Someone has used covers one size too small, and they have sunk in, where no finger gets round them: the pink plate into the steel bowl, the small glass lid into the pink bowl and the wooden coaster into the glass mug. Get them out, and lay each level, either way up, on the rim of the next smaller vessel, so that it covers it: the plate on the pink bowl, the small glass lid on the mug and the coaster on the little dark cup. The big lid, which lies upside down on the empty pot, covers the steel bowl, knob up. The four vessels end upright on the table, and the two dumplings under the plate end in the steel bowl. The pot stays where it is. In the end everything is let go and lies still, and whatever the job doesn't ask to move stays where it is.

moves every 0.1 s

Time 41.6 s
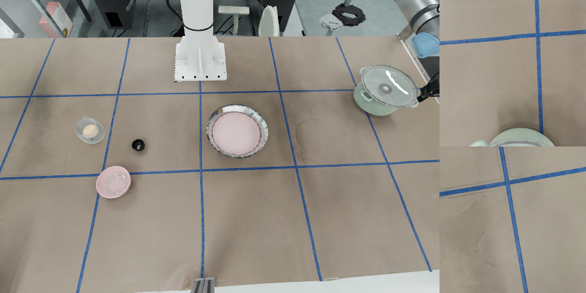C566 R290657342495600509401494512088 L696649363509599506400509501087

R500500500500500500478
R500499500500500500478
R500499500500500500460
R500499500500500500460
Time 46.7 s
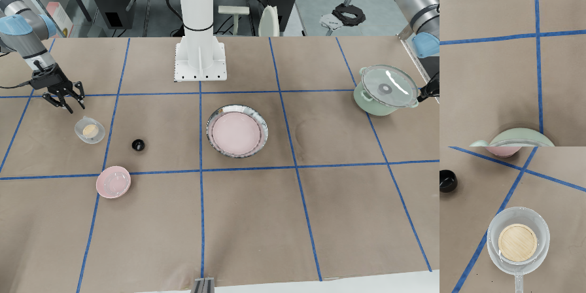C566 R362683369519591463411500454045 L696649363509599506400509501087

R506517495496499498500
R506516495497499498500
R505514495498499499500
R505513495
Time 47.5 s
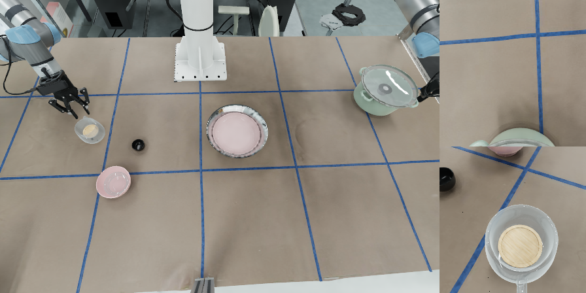C566 R363690367522589460412500453045 L696649363509599506400509501087

R504509496
R504507496
R504507497
R503506497
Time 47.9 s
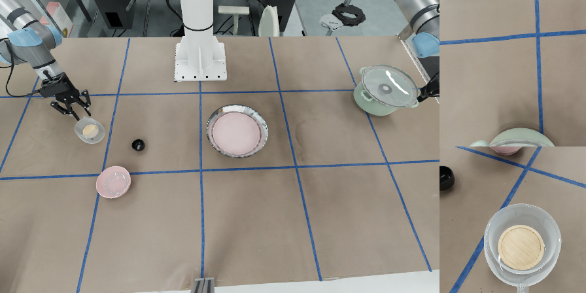C566 R364692366522589460412500452045 L696649363509599506400509501087

R503506497
R503506497
R503505497
R503504497
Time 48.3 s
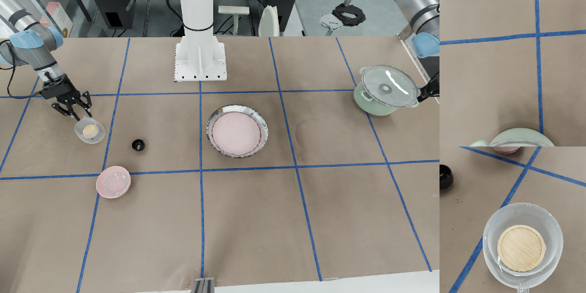C566 R364693365522589460412500452045 L696649363509599506400509501087

R503503497
R502503498
R502503498
R502502498500500500460
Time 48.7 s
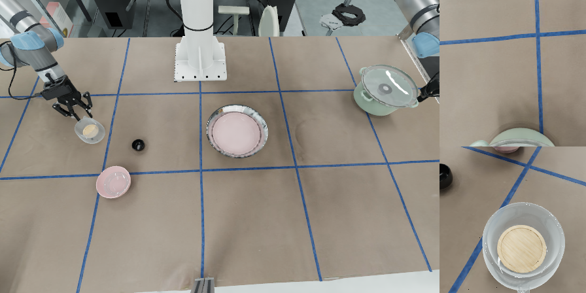C566 R364694365522589460412500452045 L696649363509599506400509501087

R502501498500500500460
R502501499500500500460
hold
R501500499500500500467
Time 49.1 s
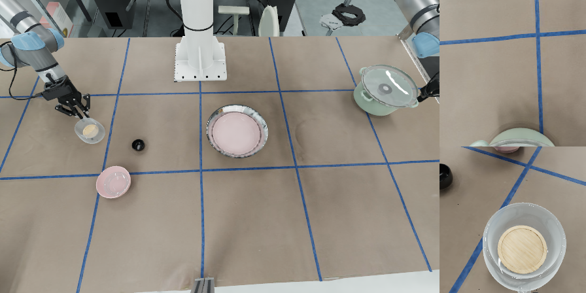C566 R365694365522589460412500452015 L696649363509599506400509501087

R501500499500500500481
R500500499500500500490
R500500499500500500490
R500500500500500500490
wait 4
R500496500
R500492500
R500492500
R500493500
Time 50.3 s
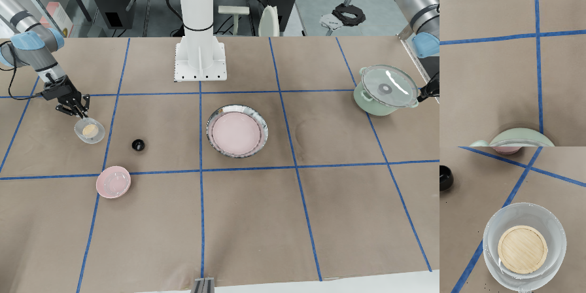C566 R365693365522589460412500452011 L696649363509599506400509501087

R499495500
R499497500
R499498500
hold
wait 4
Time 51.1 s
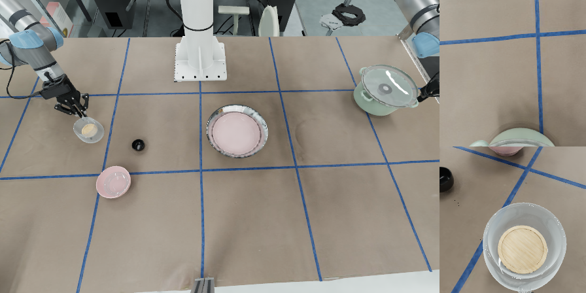C566 R365692365522589460412500453011 L696649363509599506400509501087

R504500501500507500490
R507500503500513500490
R510501504500520500490
R512501505500524500490
R513502505500526500490
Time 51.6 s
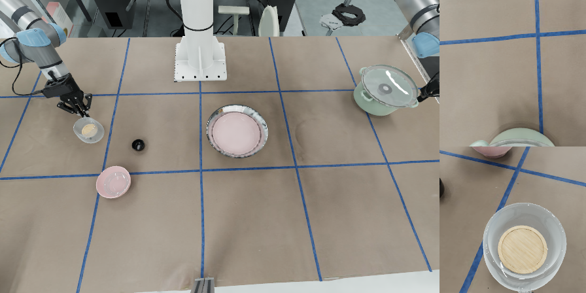C566 R366692365516589457406500465011 L696649363509599506400509501087

R514503504500527500490
R515503503499527500490
R516504503499526500490
R513503502499521500490
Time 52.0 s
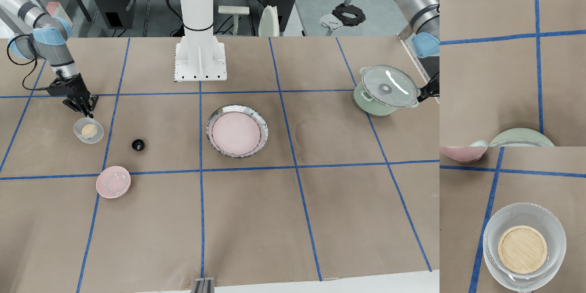C566 R369693366506589455401500487011 L696649363509599506400509501087

R512504502500519500490
R511504501500518500490
R511504501500517500490
R509504500500513500490
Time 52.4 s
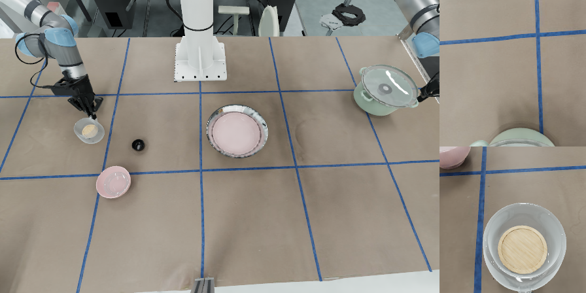C566 R372693366499589454400500503011 L696649363509599506400509501087

R507503500500509500518
R505502500500505500518
R504501500500503500518
R503500501500501500518
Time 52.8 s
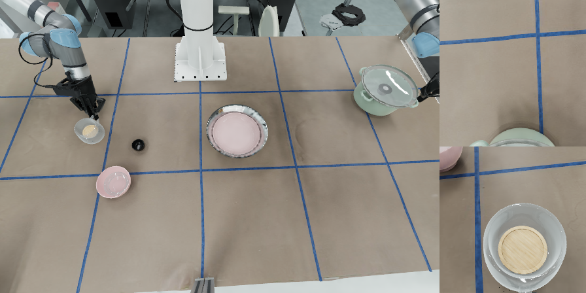C566 R373694366496589454400500508023 L696649363509599506400509501087

R502500501500501500511
R502500501
R501500500492500501500
R501500499484500501500
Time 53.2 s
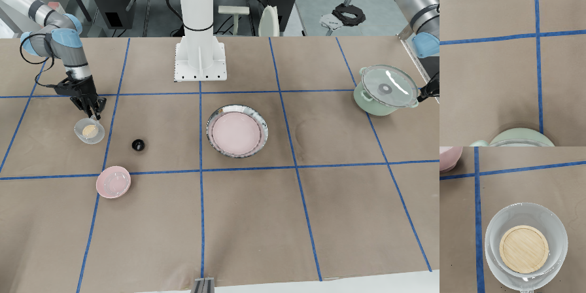C566 R373694366496588453400500509028 L696649363509599506400509501087

R500499498477500502500
R498499498472500502500
R497499498470500503500
R497498499469499503500
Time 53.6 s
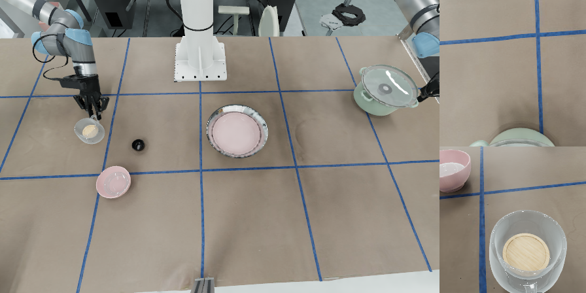C566 R374694366494576435400500510028 L696649363509599506400509501087

R497498499469499503500
R497498499469499503500
R498498499476499502500
R500499500484499502500
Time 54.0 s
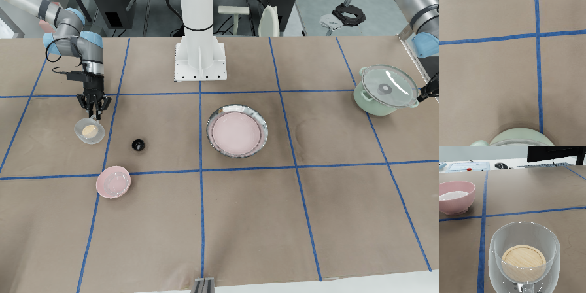C566 R373693365492558419400500509028 L696649363509599506400509501087

R500500500491499501472
R499500500495499501472
R498501500498500501472
R498501500
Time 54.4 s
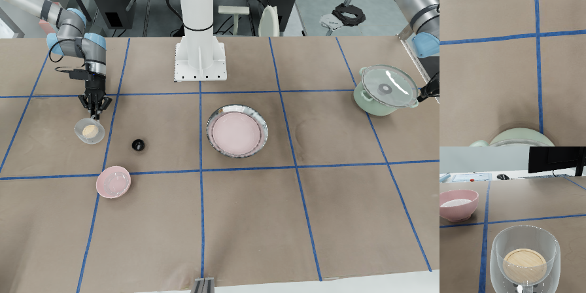C566 R374693366493553415400500509014 L696649363509599506400509501087

R498501500500500500484
R498501500500500500490
R499501500500500500490
R499501500500500500490
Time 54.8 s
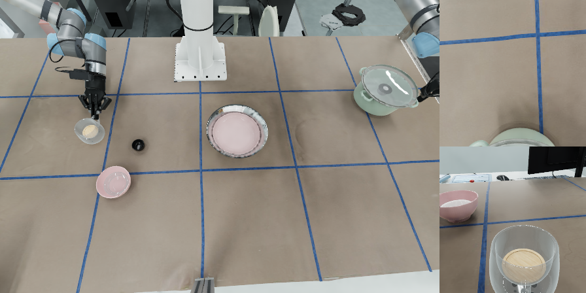C566 R373693365493552415400500509011 L696649363509599506400509501087

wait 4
R500490500
R500480500
R500480500
R500483500
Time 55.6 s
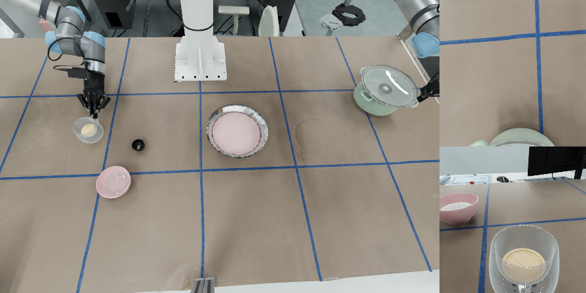C566 R373690365492552415400500509011 L696649363509599506400509501087

R500489500
R500494500
R500496500
R500497500
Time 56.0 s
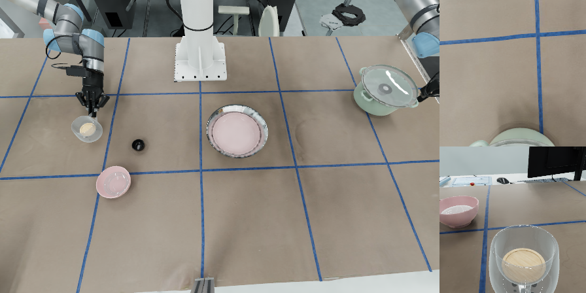C566 R373688365492552415400500509011 L696649363509599506400509501087

R500498500
hold
hold
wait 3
R502496504507498504490
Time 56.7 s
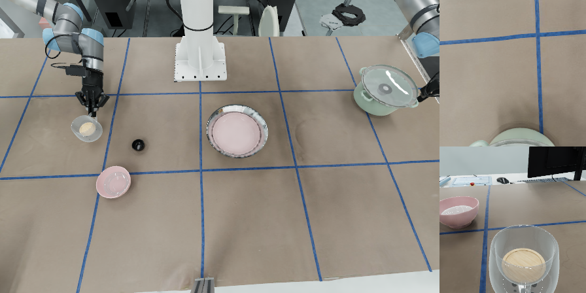C566 R373688366492553415400500509011 L696649363509599506400509501087

R503491509513496508490
R505486513520494512490
R506483515523493515490
R507482517525493516490
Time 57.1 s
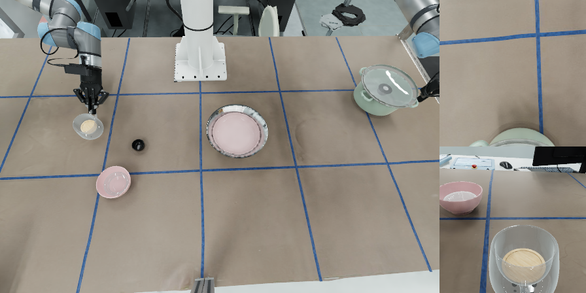C566 R374685368490563423401490504011 L696649363509599506400509501087

R507482517526492517490
R507483517526492518490
R508484517526492518490
R510485516526492519490
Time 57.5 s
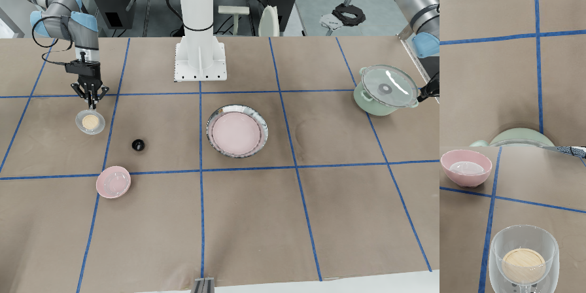C566 R375682372484576437403475494011 L696649363509599506400509501087

R511486516526492519490
R511487515526492519490
R512488515525492520490
R512490515525492520490
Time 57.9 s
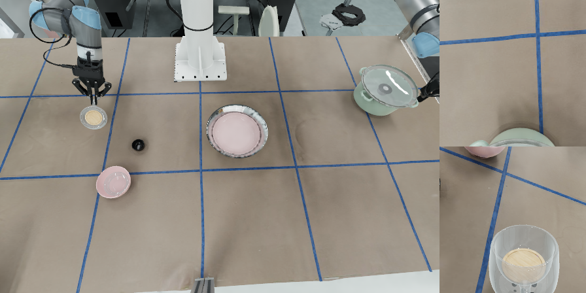C566 R378679376474585454409462481011 L696649363509599506400509501087

R513492514524492521490
R514493514524493521490
R514495514524493522490
R515496514523493522490
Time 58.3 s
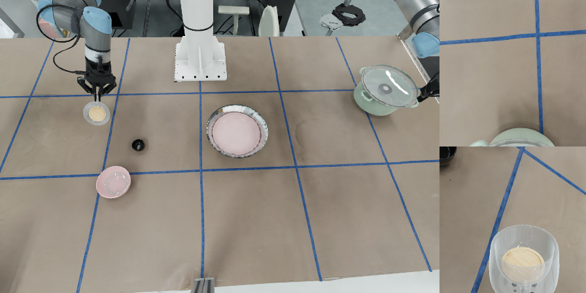C566 R381677379461587469419452467011 L696649363509599506400509501087

R514498514523493523490
R515499514523492523490
R515500514522492523490
R516501514522492524490
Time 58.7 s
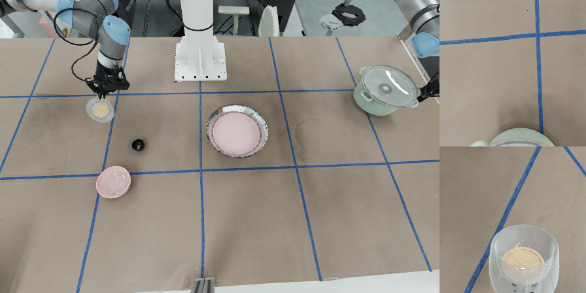C566 R384677383446582482432445452011 L696649363509599506400509501087

R516502514521493524490
R517503515521493525490
R517503515520493525490
R517503513520493525490
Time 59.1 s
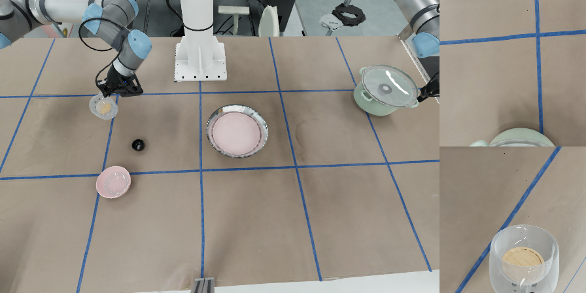C566 R388678386431572492447442438011 L696649363509599506400509501087

R518503512519494524490
R518502507518495523490
R518501503517496522490
R517500499516497521490
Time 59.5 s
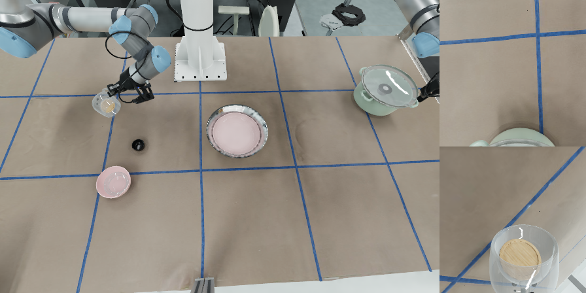C566 R392679388419558498461443427011 L696649363509599506400509501087

R516500496514498519490
R514499495512499516490
R512499494510500514490
R511500493509500513490
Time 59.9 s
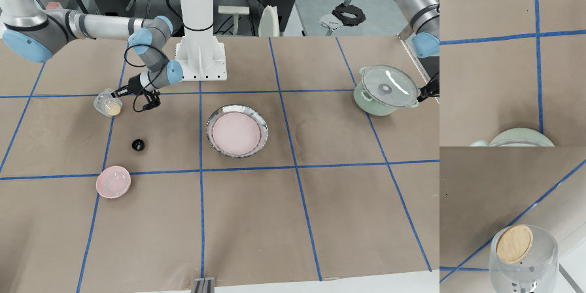C566 R395679387411546503470447421011 L696649363509599506400509501087

R510500494508500512490
R509500494507500510490
R508500494506500509490
R508500495506500508490
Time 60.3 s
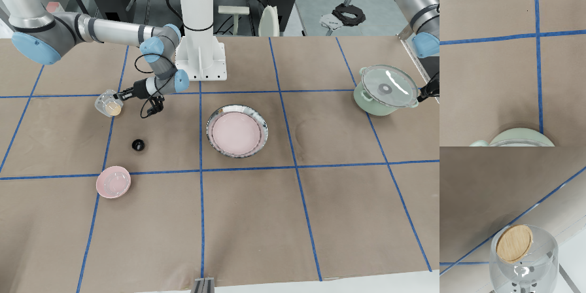C566 R397679385407537505475449418011 L696649363509599506400509501087

R507501495505500508490
R507501495505500507490
R506501495504500507490
R505500496504500506490
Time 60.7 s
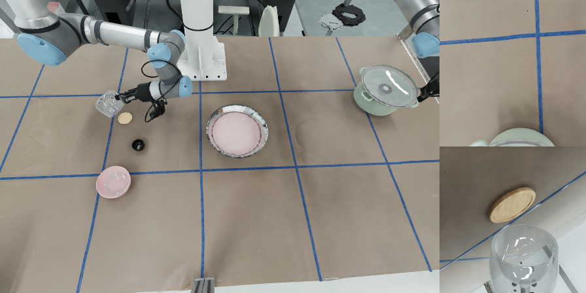C566 R398680385405532507478451416011 L696649363509599506400509501087

R505500496503500505490
R504500497503500504490
R504500497503500504490
R504500497503500504490
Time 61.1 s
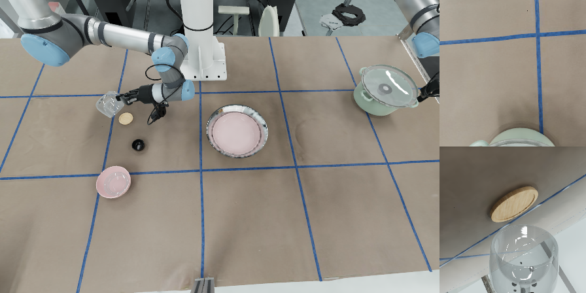C566 R399680384404528508479453414011 L696649363509599506400509501087

R504500497503500504490
R504500497503500504490
R504500497503500504490
R504500497502500504490
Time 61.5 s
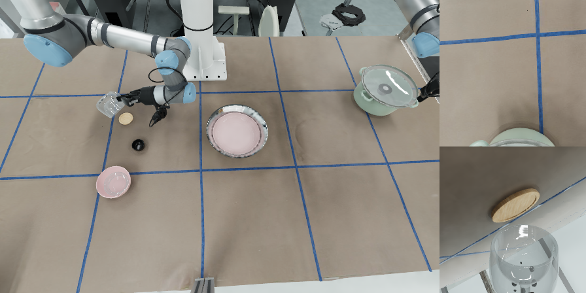C566 R400680383403525508481454413011 L696649363509599506400509501087

R504500497502500504490
R504500497502500504490
R504500497503500505490
R504500497502500504490
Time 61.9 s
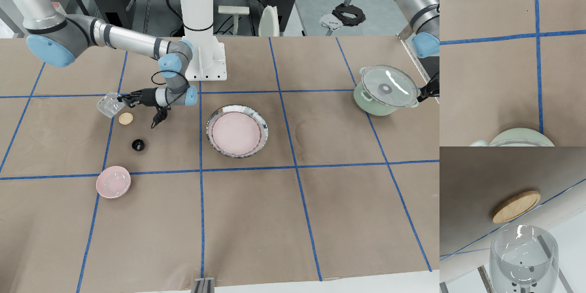C566 R401680383403521509482456412011 L696649363509599506400509501087

R503500498502500503490
R502499498
R501499498
R501499499
